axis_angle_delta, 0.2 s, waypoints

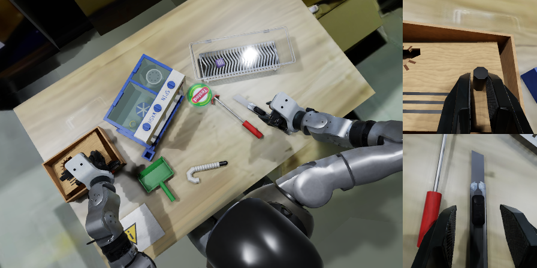R 138 -275 49, 72 10 -69, 13 -99 0, 39. L 414 121 63, 75 -26 -61, -21 -97 15, 12. Camera 149 -13 835, 10 -12 -99, -76 -65 0

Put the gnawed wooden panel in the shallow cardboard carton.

right position: 0.5 -0.2 0.0; rotation: -0.19 0.83 -0.52 1.9; gripper: 4.0
left position: 0.1 0.2 -0.4; rotation: 0.69 -0.69 0.21 0.7; gripper: 0.0
